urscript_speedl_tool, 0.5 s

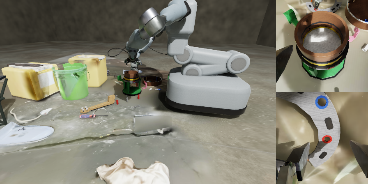R -95 540 1663, -24 97 10, -38 0 -93, 60. L -47 297 1296, -3 64 77, 100 0 4, 100. Camera 603, 0 40 92, 100 0 0

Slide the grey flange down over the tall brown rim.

speedl(in_tool([0.000, 0.004, 0.075, 0.00, 0.00, 0.00]), a=5) # right
rq_move(103) # right
speedl(in_tool([0.000, 0.000, 0.000, 0.00, 0.00, 0.00]), a=5) # left
rq_move(0) # left
